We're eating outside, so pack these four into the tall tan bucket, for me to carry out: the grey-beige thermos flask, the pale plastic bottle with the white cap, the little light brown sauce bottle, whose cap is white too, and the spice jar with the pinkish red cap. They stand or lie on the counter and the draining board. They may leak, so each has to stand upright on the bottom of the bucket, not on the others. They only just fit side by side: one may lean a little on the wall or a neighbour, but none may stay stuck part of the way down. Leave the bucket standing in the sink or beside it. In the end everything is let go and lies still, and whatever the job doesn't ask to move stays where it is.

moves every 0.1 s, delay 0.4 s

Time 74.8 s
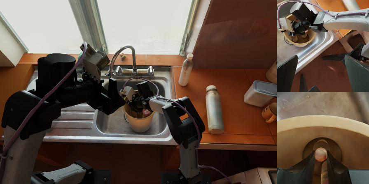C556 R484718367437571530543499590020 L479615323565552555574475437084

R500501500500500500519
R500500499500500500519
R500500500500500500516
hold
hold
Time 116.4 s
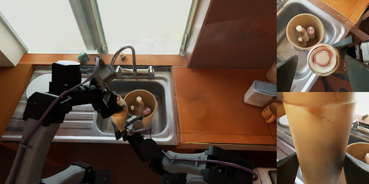C556 R475664327443486581582502557072 L477631329574552543554493416084

L500500500500500500460
L500500500500500500460
L500500500500500500460
hold
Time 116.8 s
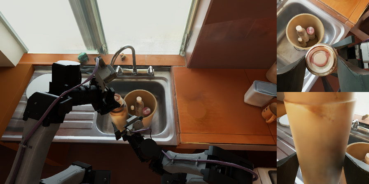C556 R475664327443487581582502557072 L477631329574552543554493416051

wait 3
R500500500500500500516
R500500500500500500516
R500500500500500500514
R500504500 L501496499
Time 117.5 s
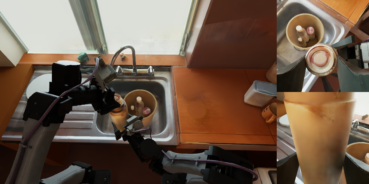C556 R475664327443487581582502557072 L477631329574552543554493416051

R500504500 L502495498
R500504500 L502495498
L502495498
R507501491498500498500 L502495499
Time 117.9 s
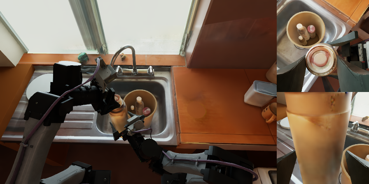C556 R475663327444485581582503557087 L477632330572554544555493417051

R514501482496500497500 L502495499
R519497474496500499500 L502495499
R520500475495501499500 L501496499
R518505479495502499500 L500496500
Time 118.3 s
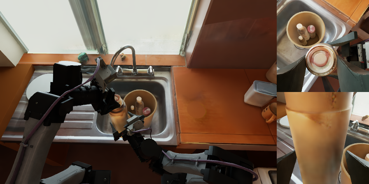C556 R475664327443487581582502557087 L477632330572554543555493417051

R516506484495502499500 L500496500
R511507490496502500500 L500496500
R509507492497502500500 L500496500
R507510491497501499500 L500497500
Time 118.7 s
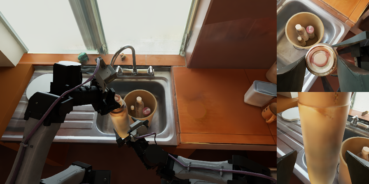C556 R480662319441492581581500559087 L477632329573553543554492416051

R508510491497501498500
R508509492497501499500
R507508492497501499500
R506509492497501499500
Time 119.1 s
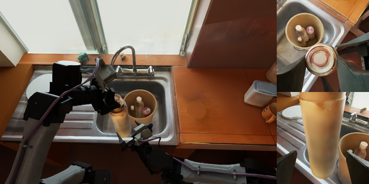C556 R483662315442494581581502558087 L477631329574552543554493416051

R506509492497501499500
R504508495497501499500
R503507497
R501507498
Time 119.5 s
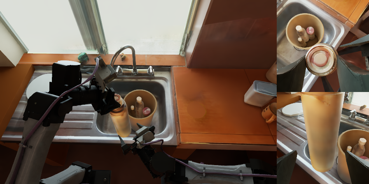C556 R485662313442496582582501558087 L477631329574552543554493416051

R500505498
R499505498
R499505498
R500505498
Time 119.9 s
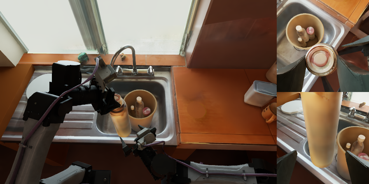C556 R486663312443498582582501557087 L477631329574552543554493416051

R500504499
R500504500
R500504500
R501503500
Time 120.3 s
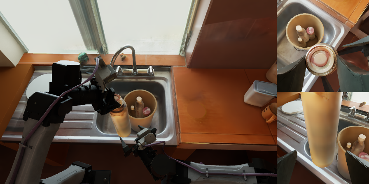C556 R486663311443498582582503557087 L477631329574552543554493416051

hold
hold
hold
hold
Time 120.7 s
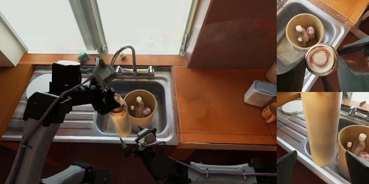C556 R486663311443498582582503557087 L477631329574552543554493416051

L502488505
L505475510501499500490
L512470523502498500490
L516474532502496501490
L519490538500494502490
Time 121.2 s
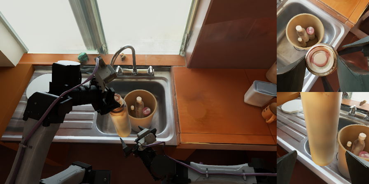C556 R486664311443498582582503557087 L477630329574552543554493416051

L518501541499493502490
L513505535500493502490
L511506532501493502490
L510505527502493501490
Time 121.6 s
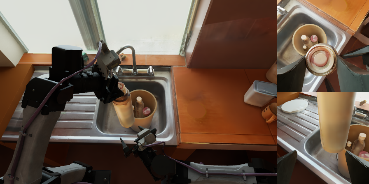C556 R486664311443498582582503557087 L482619336574550545554496416051

L510505526502494501490
L507505522501495501490
L504508518501495501490
L504507516502496501490
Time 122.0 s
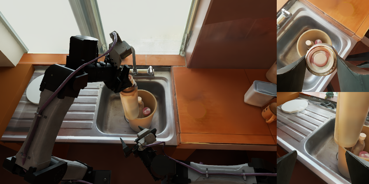C556 R486664311443498582582503557087 L488621346571552548557497418051

L503508513501497501490
L502514511499497501490
L502517512498497501490
L503519512498497502490
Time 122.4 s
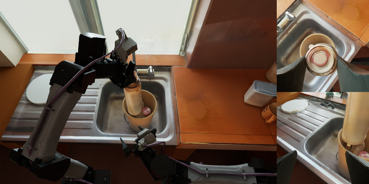C556 R486664311443498582582503557087 L492622352569551551560499420051

L502521511497497503490
L502520510497497503490
L500518509497497502490
L499516507497498502490
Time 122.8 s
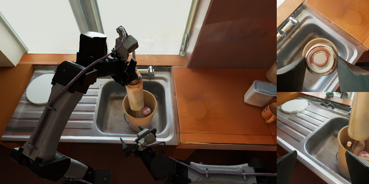C556 R486664311443498582582503557087 L493621354569548553561501420051

L499515506498498502490
L499515506498498502490
L499515506498498502490
L499511504498498502490
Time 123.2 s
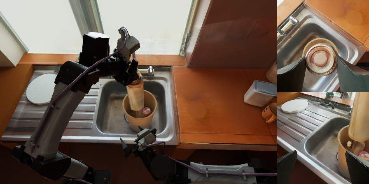C556 R486664311443498582582503557087 L493623355569549554561501421051

L499506503
L500503502
L500502501
hold
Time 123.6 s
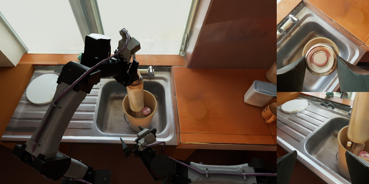C556 R486664311443498582582503557087 L493625356568551554562501421051

hold
hold
L499512498
L498525497500501500490
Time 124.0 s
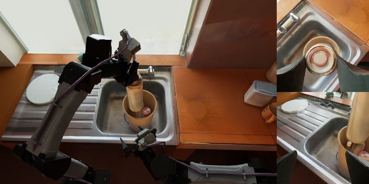C556 R486664311443498582582503557087 L493626356566551554563501422051

L496534493
L493531488500502500490
L493522488503502498490
L494518489504503498490
L496517490503503498490
